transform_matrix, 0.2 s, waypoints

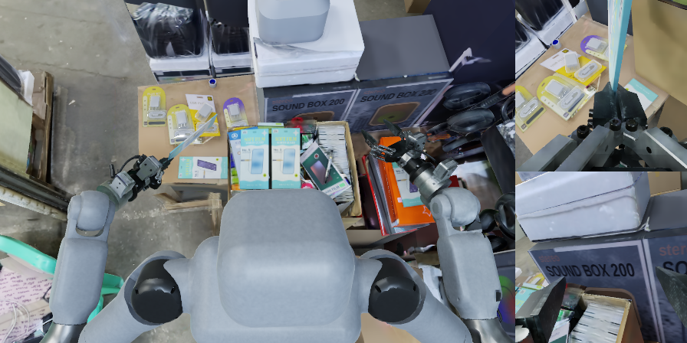R 427 -296 385, 83 50 -23, 47 -86 -19, 80. L 367 287 299, 67 -46 -58, -68 -69 -25, 3. Camera -18 29 1316, 32 0 -95, 0 -100 0
right matrix: 0.293 0.468 0.834 0.427 -0.047 -0.864 0.502 -0.296 0.955 -0.186 -0.231 0.385; gripper: 0.080
left matrix: 0.284 -0.684 0.672 0.367 -0.564 -0.686 -0.460 0.287 0.775 -0.249 -0.581 0.299; gripper: 0.003

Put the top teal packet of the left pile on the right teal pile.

right matrix: 0.310 0.529 0.790 0.432 -0.077 -0.814 0.575 -0.283 0.948 -0.239 -0.211 0.385; gripper: 0.077
left matrix: 0.279 -0.701 0.657 0.376 -0.513 -0.687 -0.515 0.279 0.812 -0.193 -0.551 0.324; gripper: 0.000
